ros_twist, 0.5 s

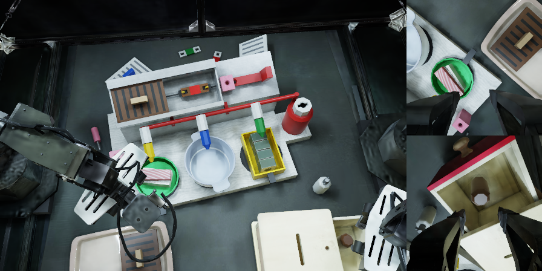R -201 -271 129, 1 0 -100, -87 49 0, 36. L -91 165 146, 4 -17 -98, -74 66 -14, 38. Camera -283 18 805, 42 0 -91, -5 -100 -2

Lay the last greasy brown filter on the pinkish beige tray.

right_twist: {linear: {x: 0.000, y: 0.000, z: 0.000}, angular: {x: 0.00, y: 0.00, z: 0.00}}
right_gripper: {position: 0.036}
left_twist: {linear: {x: 0.132, y: -0.012, z: 0.064}, angular: {x: -0.07, y: -0.20, z: 0.68}}
left_gripper: {position: 0.038}
